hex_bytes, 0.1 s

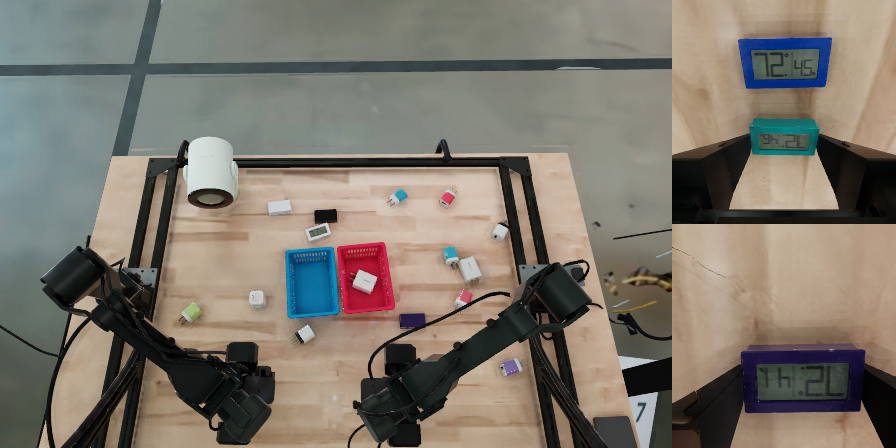R 115 1011 70, -10 99 1, 1 0 100, 57. L -187 1010 74, 20 98 1, 2 -1 100, 57. Camera 1031, -1 91 42, 100 1 0

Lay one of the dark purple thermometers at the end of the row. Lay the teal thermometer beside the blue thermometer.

7FD8038108008008001D28008008008027FB7F51F6
